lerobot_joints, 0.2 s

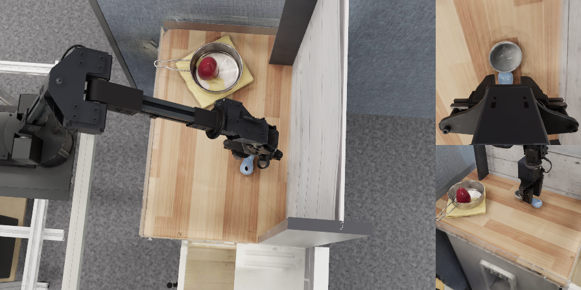R joints 2 28 6 4 56 -83, 368 3 27, 2 -1 -100, 99 -15 2, 34. Camera 325 -188 959, -2 22 -98, 100 8 0
{"j1.pos": 1.6, "j2.pos": 28.3, "j3.pos": 5.8, "j4.pos": 3.6, "j5.pos": 56.0, "j6.pos": -82.5, "grip.pos": 60}

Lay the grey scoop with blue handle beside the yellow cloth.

{"j1.pos": 1.7, "j2.pos": 29.4, "j3.pos": 6.3, "j4.pos": 3.7, "j5.pos": 55.1, "j6.pos": -82.4, "grip.pos": 61}
